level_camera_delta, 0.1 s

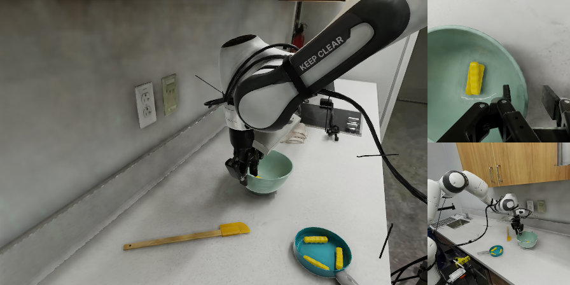R 97 399 565, 15 98 11, -65 18 -73, 41. Camera 482, 1 47 88, 100 -1 0

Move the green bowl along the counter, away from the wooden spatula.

R496507508505501501499
